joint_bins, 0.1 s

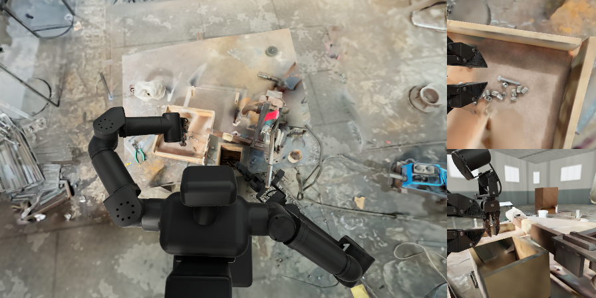R joints 67 -58 -4 -144 -113 -2 10, 251 -114 207, 67 69 -26, -18 -19 -96, 17. L joints -94 38 -117 -107 -130 -59 27, 405 193 75, 0 -1 -100, 100 9 -1, 26. Camera 1 -44 1254, 30 1 -95, 6 -100 1

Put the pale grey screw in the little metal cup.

118 131 137 130 129 128 128 40 127 127 122 128 120 135 133 61
